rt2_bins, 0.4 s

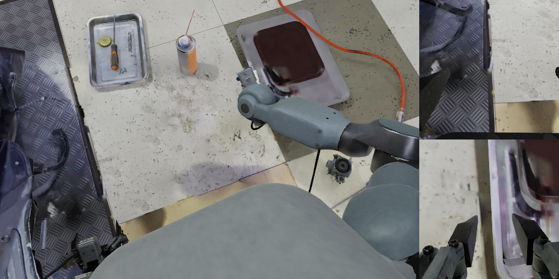R 510 -390 89, 38 -37 -85, -13 -93 34, 38. L 295 220 233, 81 -9 -58, -12 -99 0, 101. Camera 77 1 1209, 30 -14 -94, -42 -91 0

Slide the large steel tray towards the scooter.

0 131 124 122 128 128 128 161 128 128 128 128 128 128 0
